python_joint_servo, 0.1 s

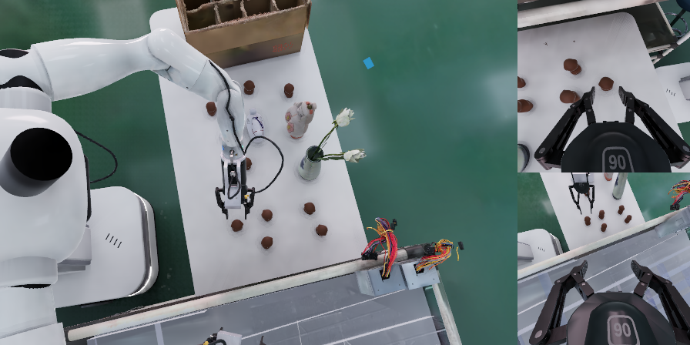R joints 136 -8 -88 73 -65 -93 12, 342 -353 339, 27 44 -85, 94 -32 13, 95. L joints -90 67 95 -47 60 54 2, 357 -34 76, -9 -60 -79, -99 15 0, 55. Camera 404 -215 1333, 4 24 -97, 99 -15 0
right.servo_j([2.376, -0.135, -1.541, 1.281, -1.134, -1.631, 0.217])
right.gripper.move(0.095)
left.servo_j([-1.574, 1.170, 1.653, -0.822, 1.041, 0.935, 0.038])
left.gripper.move(0.055)

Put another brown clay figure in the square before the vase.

right.gripper.move(0.094)
left.servo_j([-1.559, 1.173, 1.626, -0.818, 1.061, 0.945, 0.040])
